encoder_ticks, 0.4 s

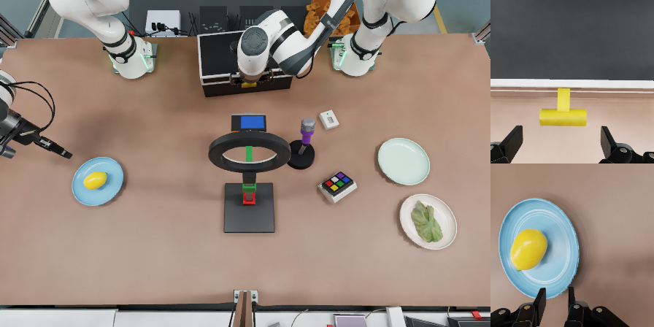R joints 11 13 -37 -134 52 133 -41, 489 -667 109, 22 40 -89, -36 -81 -45, 30. L joints -45 17 -17 -119 -17 124 123, 204 26 144, -36 -3 -93, -10 99 1, 88. Camera 820 19 943, -33 -1 -94, 0 100 -1
2177,2199,1627,522,2640,3558,1586,30,1538,2240,1853,693,1852,3458,3452,88

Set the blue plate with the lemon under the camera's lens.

2125,2291,1647,587,2710,3511,1550,23,1538,2240,1852,693,1852,3458,3452,88
